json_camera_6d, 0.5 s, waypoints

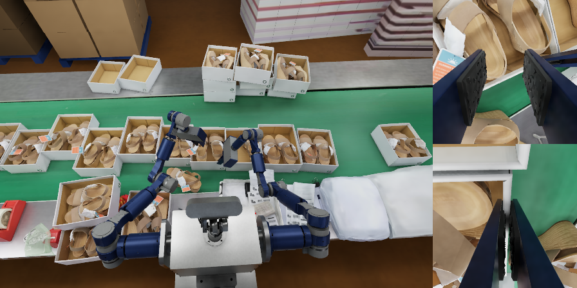R 20 108 1378, -43 51 75, 0 83 -56, 2. L -92 -1 1305, 34 41 85, 89 13 -43, 30. Camera 1300, 1 -56 -83
{"right": {"position": [0.020, 0.108, 1.378], "rotation": [0.903, 0.241, 0.355, -0.001, 0.829, -0.560], "gripper": 0.002}, "left": {"position": [-0.092, -0.001, 1.305], "rotation": [0.285, -0.904, 0.320, 0.895, 0.131, -0.427], "gripper": 0.030}}

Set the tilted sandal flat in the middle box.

{"right": {"position": [0.020, 0.106, 1.376], "rotation": [0.903, 0.243, 0.354, -0.004, 0.829, -0.559], "gripper": 0.028}, "left": {"position": [-0.092, 0.000, 1.305], "rotation": [0.284, -0.902, 0.324, 0.895, 0.128, -0.427], "gripper": 0.030}}
